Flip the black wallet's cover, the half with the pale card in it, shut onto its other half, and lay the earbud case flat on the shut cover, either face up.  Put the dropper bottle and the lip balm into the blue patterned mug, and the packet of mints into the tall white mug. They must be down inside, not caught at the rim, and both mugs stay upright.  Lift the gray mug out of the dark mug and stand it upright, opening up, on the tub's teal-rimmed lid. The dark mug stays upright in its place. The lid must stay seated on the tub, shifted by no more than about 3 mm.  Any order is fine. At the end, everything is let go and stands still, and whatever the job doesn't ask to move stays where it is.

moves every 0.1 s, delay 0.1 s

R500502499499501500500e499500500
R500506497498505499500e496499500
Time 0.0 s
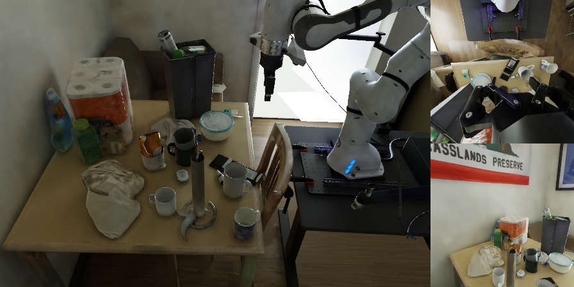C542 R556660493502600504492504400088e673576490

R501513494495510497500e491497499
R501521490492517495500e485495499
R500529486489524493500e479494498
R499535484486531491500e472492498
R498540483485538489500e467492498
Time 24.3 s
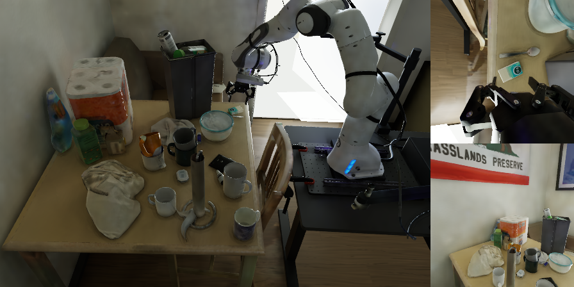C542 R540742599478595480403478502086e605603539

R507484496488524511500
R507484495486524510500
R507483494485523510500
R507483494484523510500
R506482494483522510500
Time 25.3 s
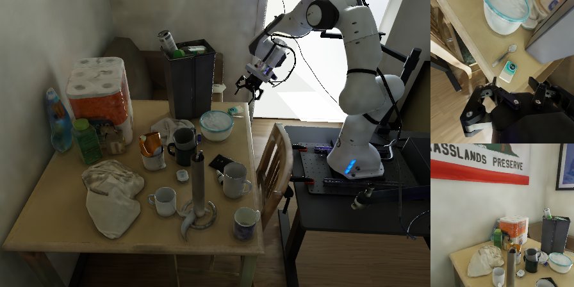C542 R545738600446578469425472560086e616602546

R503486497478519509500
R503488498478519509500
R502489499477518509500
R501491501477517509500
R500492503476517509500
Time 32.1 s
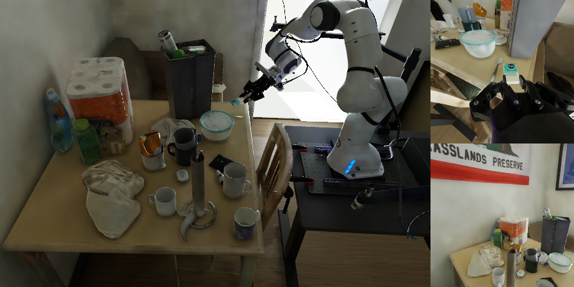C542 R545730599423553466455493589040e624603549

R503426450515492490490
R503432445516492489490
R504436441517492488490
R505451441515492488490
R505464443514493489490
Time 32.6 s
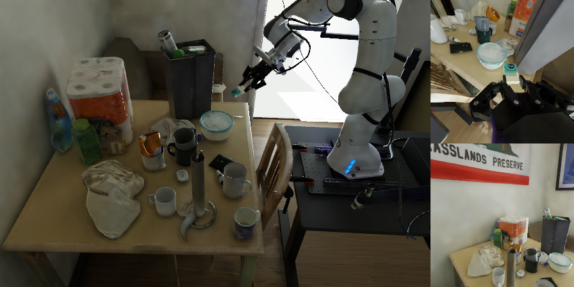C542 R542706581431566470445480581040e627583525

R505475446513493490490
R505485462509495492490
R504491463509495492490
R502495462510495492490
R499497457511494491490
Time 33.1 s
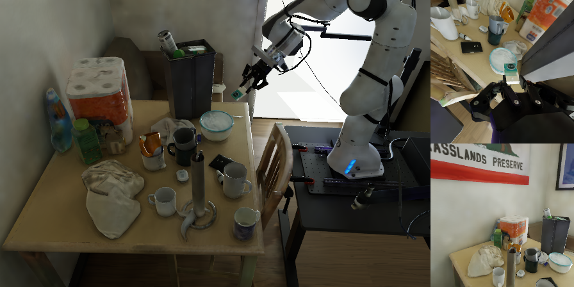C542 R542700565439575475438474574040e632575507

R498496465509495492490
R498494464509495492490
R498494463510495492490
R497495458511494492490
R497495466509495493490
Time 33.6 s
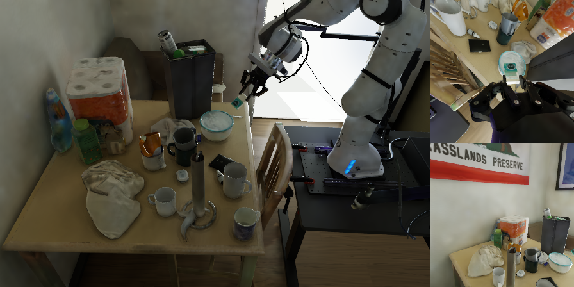C542 R541701549447582479430471566040e635573497

R497494465509495493490
R497494464510494493490
R495494459511493492490
R495494467509495494490
R495493465509495494490
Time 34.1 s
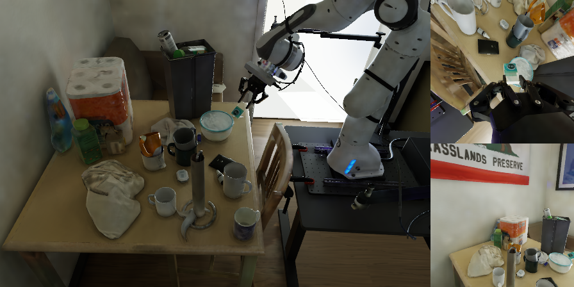C542 R540701534455588483423471556040e638572488

R495494464509494493490
R493495459510493492490
R493494467509495494490
R493494466509495494490
R493494464510494494490
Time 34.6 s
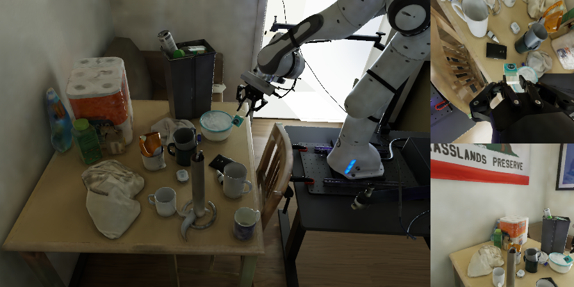C542 R539701520463592488416472547040e642572481

R492495459510493493490
R492495466509494495490
R492495465509494495490
R492495463509494494490
R490495458509493493490
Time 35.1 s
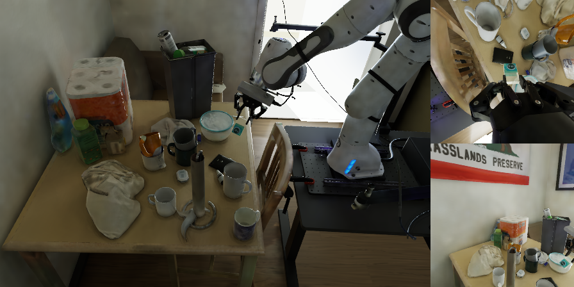C542 R537701506471595494410475537040e644573475

R491495466507494494490
R490493464507494493490
R489493462507493492490
R487492456507492491490
R488492465506494493490
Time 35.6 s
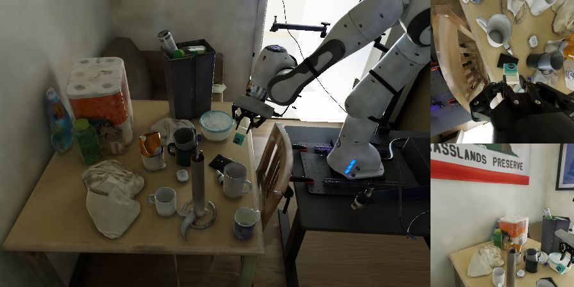C542 R536702491479598500406480526040e645574470

R488492465506494492490
R488493464507494491490
R486493458507493490490
R486493465505494492490
R485493465504494492490
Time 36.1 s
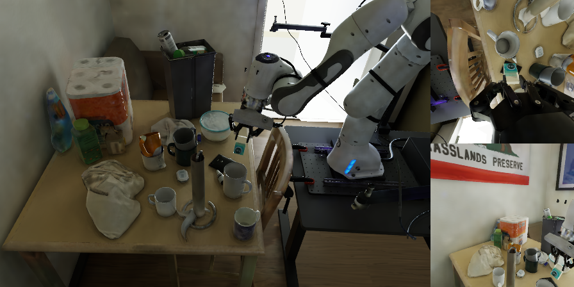C542 R536701477487599507402486515040e644575467

R485494467504494492490
R485495467503495492490
R485495469502496493490
R485494473501496494490
R486493479500497495490
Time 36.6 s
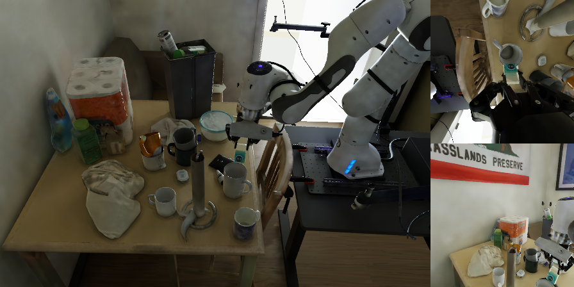C542 R535701468494599513400494507040e640575467

R486495483500498496490
R487496485500499496490
R488497485500499497490
R488497485499499497490e478499521
R487497485499498497490
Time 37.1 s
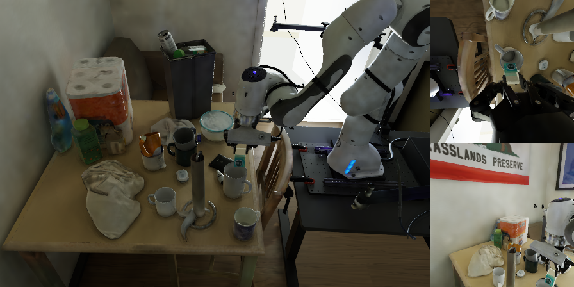C542 R534703464498599514400497504040e635575471

R487496486500498497490
R487493488
R487490490e487499519
R487487492e492499514
R487487493
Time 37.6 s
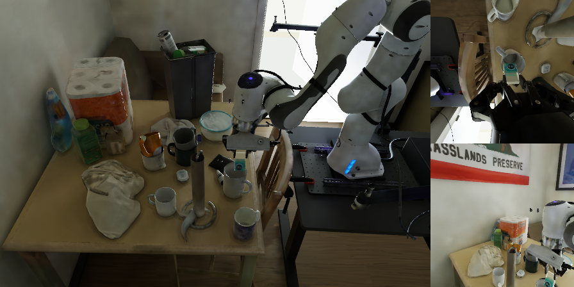C542 R534705462501599515400500503040e630575474

R488487493
R488488493
R490489495
R493493497
R497497498
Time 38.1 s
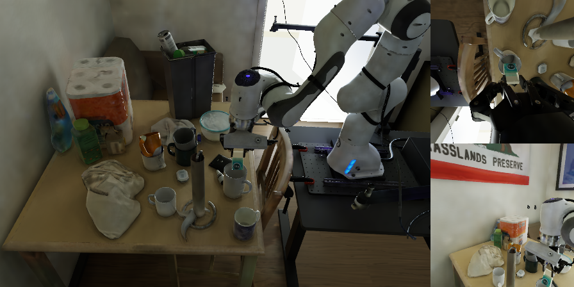C542 R531702461500599515400500502040e629574476

hold
R502501499
R502501500
hold
hold
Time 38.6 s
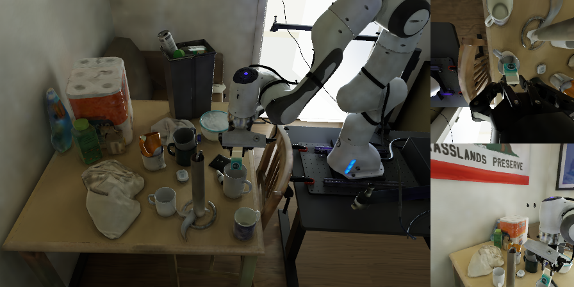C542 R531702460501599513400500503040e628574478

hold
hold
R501501502
R501501502
R500501502
R500501502
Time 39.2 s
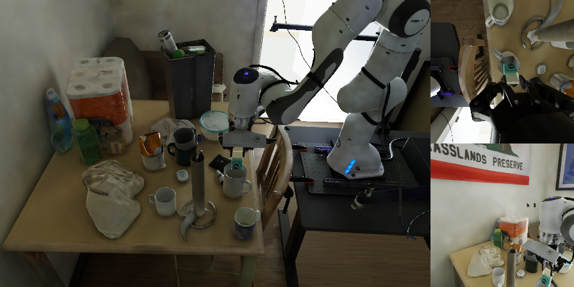C542 R531702460501599513400500503040e629574478

R500501502
hold
hold
hold
hold
hold
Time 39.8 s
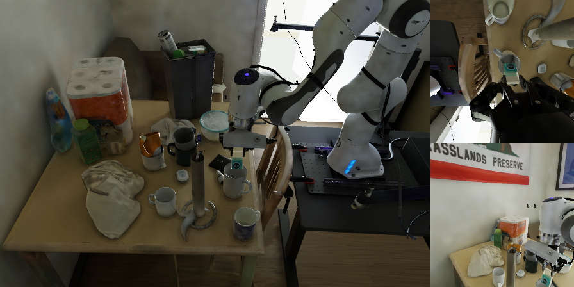C542 R531702461501599515400500503040e629574477

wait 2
R497505498501500501490
R497512497502500500490
R494523497505500500490e495514448
R493534499506500501490
R492542501507499501490
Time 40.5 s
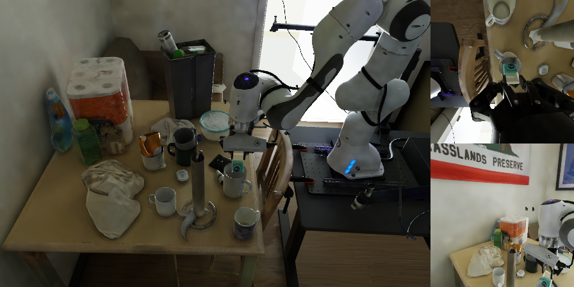C542 R532707459502599516400501504040e627576471

R492535503506499501490
R492534504504499501490
R492529503
R491525500
R491521499
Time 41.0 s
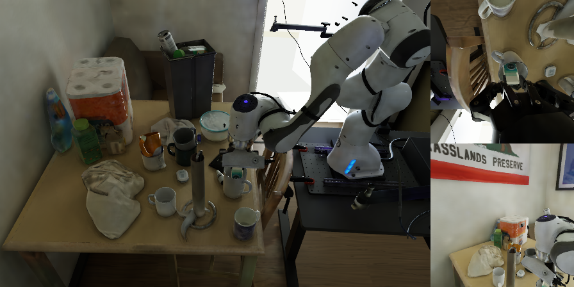C542 R532720460501597523400500505040e624583455

R492517497497498501490
R493514496497498501490
R493511495497498501490
R494510495497498501490
R494509495497498501490
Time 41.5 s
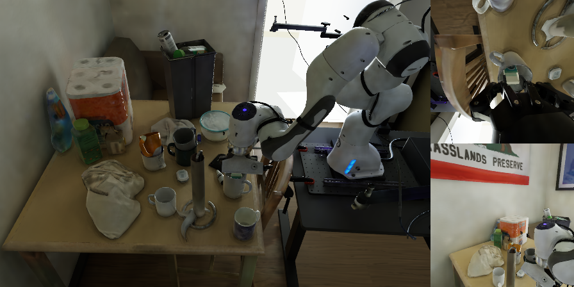C542 R532725461501597524400500504040e622586451

R494509495497498501490
R494508495497498501490
R494505495496498501490
R494502495496498501490
R494500495496499501490e498502498
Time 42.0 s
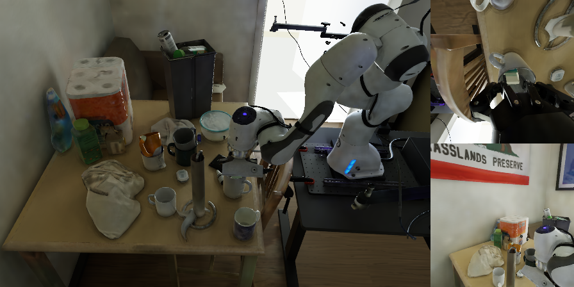C542 R532728461501597524400500504040e620587449

R494499494496499501490e499501499
R494499494497498501490
R494499496
R495499497
R496499497
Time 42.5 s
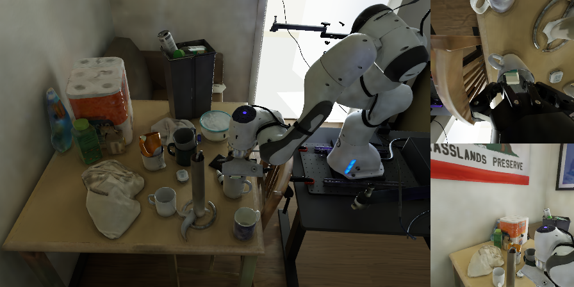C542 R531728460500598521400500503040e620588449

R497499498
hold
hold
hold
hold
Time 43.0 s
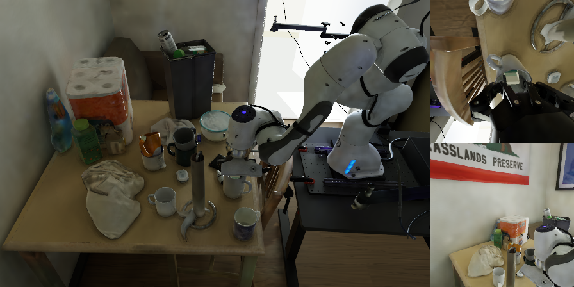C542 R530728460500598521400499502040e620588448

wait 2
R501500500499501499514
R501500500499501499511
R501500500500500499511
R501500500500500499505
hold
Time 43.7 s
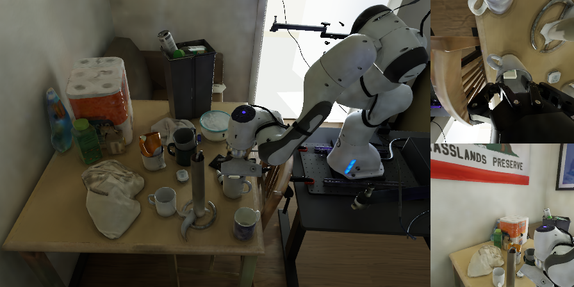C542 R530728460500598521400499503051e620588448

hold
hold
hold
hold
hold
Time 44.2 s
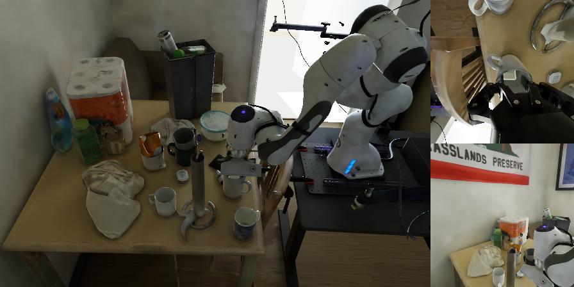C542 R530728460501598521400500503051e620588449

hold
R503488500
R505475501
R507459505496498499500
R511447506492498499500
R514461512484496497500
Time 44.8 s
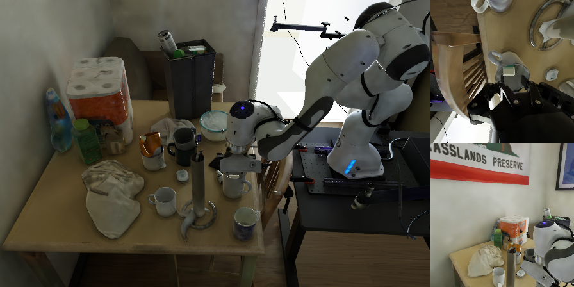C542 R529720462500598522400500500051e622585453

R521481516477495494500e505469577
R519498519473493493500
R512504519472492493500
R503503516471491495500
R497502514473491496500
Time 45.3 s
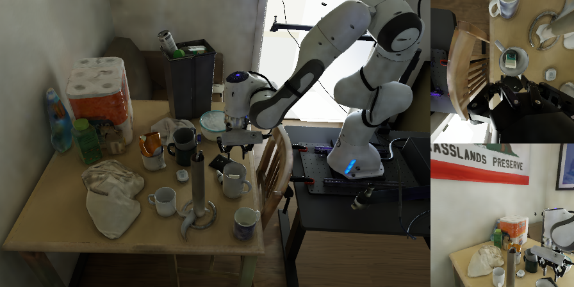C542 R531716471507600494401507491051e620579469

R490503512474491498500
R485504512475491498500
R480514513476491498500
R476525514478491498500
R474537510483493499500
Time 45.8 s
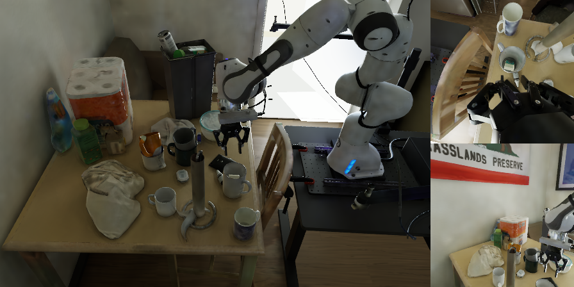C542 R527715475512590459402503478051e610583473

R476543507488494498500
R479543503493495498500
R482537501495496498500e459539485
R486528501497498499500e470531487
R490521502
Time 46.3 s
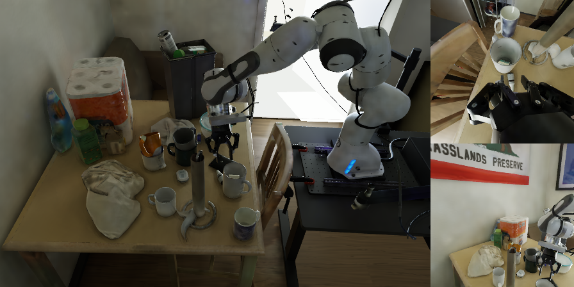C542 R520728475516583447404500472051e594594470

R493517503499500499500
R495514503
R496512504
R496512505
R497511504500501499500
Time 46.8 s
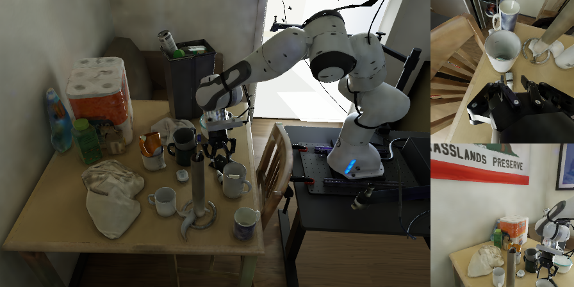C542 R519733475517582446404500471051e588600468

R497511504
R498509504e493511494
R498506504e495509494
R499504505
R499502506
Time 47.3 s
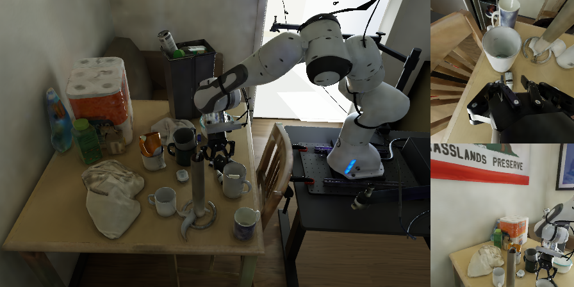C542 R518735474517581444405500470051e587602468

R500501506
R500500506
R500501505
R501501502
hold
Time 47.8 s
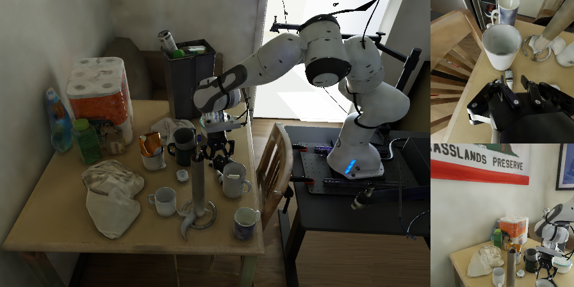C542 R518735476517582445404500471051e586603467

hold
hold
hold
hold
hold
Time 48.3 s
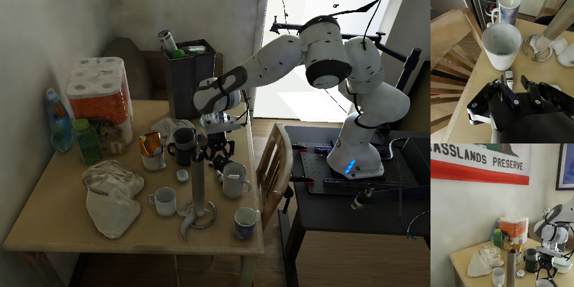C542 R518736476517582446404501471051e586603466

hold
hold
hold
R501509498
R502517496499501501500
R502523495
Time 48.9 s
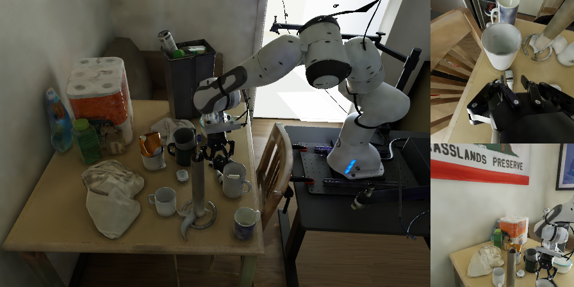C542 R518737476517582445404501472051e586604466

R502522496
R501521497
R499518499e494512494
R497516500e494511494
R497515500501499502500
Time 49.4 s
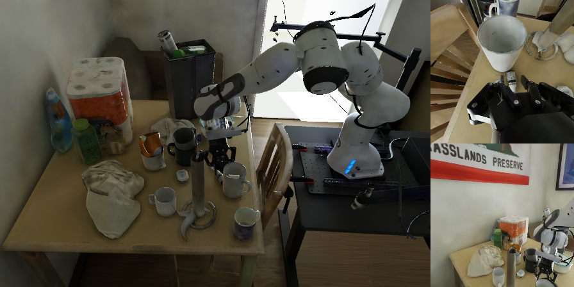C542 R520743474516581444403502474051e584607464

R497514500
R497514499501498502500
R496514499501498503500
R496511499501498503500
R496509500501498503500
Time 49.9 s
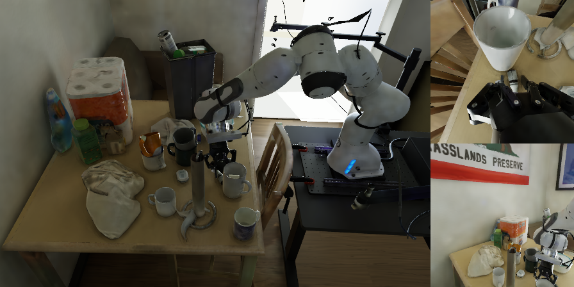C542 R520746473516581444403502475051e583610463

R496507500501498503500
R495505500501498503500
R495505500501497503500
R496505500501497503500
R496505500501498502500
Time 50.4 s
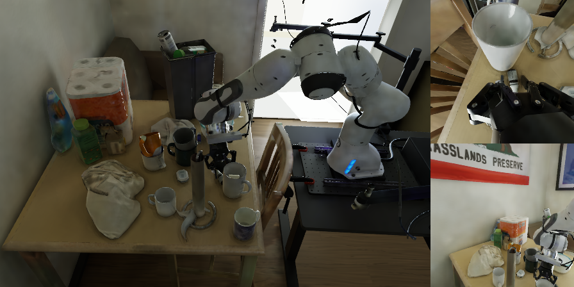C542 R520747473516581444403501474051e583610463

R497504501
R498502501
hold
hold
hold
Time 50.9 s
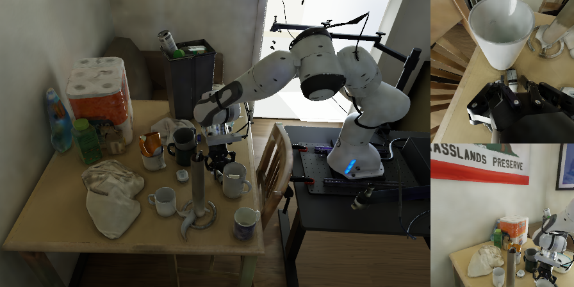C542 R519748473516582445404500473051e582611462

hold
R500499500500500500460
R500499500500500500460
R500499499500500500460
R501499499500500500462
R501499500500500500472
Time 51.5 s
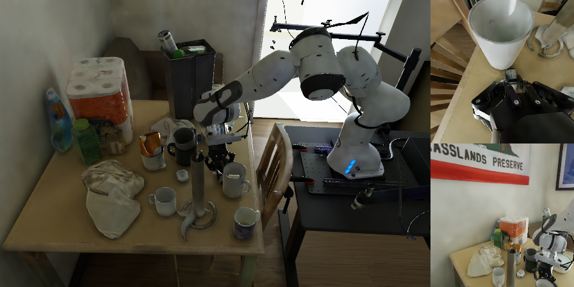C542 R519748473515582445404500473027e582611463

R501499500500500500474
R501499500500500500475
R501499500500500500475
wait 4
R497488502
R494477504
R492458505501499502490
R491442505502498502490
R497428498504497503490
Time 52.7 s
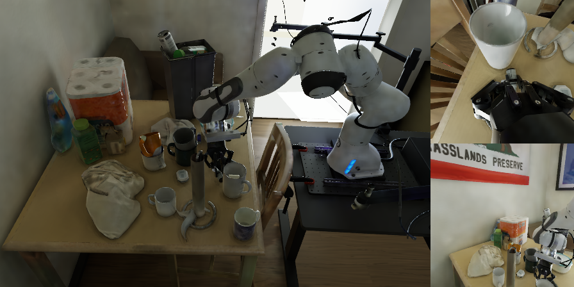C542 R515741475513583446404497472026e586606463

R505420489505496503490e548451493
R514418481505495503490e557447493
R520420478505495503490
R523423475506495503490
R523426476507495505490
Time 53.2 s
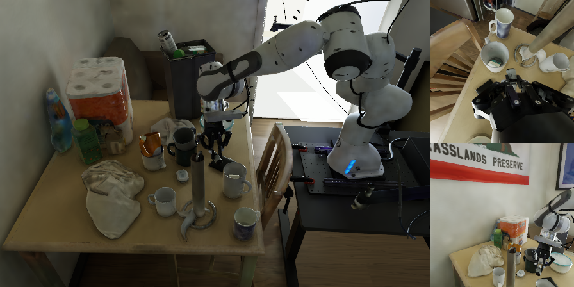C542 R514713471510588453407492464026e602591464

R526435467509493508490
R529444460510492509490
R527464463506494506490e555466548
R527478464503494505490e540475563
R523494475502496503490
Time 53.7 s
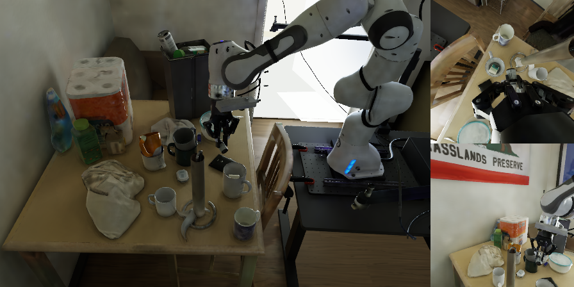C542 R518692460503594467413486453026e622577473

R523501475504495502490
R520502475502495502490
R515500479505496503490e521501465
R513498475510493507490
R513497470514491510490
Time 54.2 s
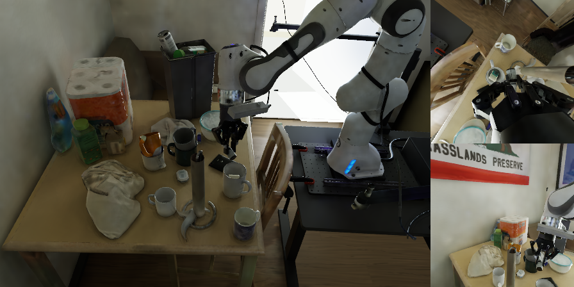C542 R524692450502595468417484446026e630575477

R513498474515492510490
R514499473517491510490
R514499473518490511490
R512499478516491510490
R513504475516491510490
